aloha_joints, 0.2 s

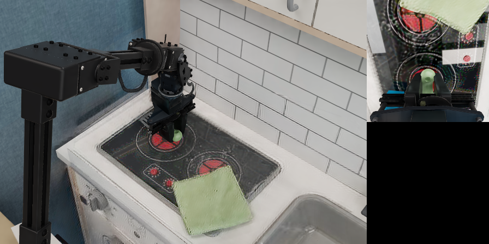R joints 20 22 9 2 59 -70, 332 125 37, 0 0 -100, -100 1 0, 20. Camera -67 -316 633, 50 52 -69, 72 -70 0
[0.350, 0.384, 0.154, 0.037, 1.028, -1.230, 0.36]

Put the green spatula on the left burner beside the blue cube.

[0.355, 0.374, 0.159, 0.033, 1.018, -1.219, 0.00]
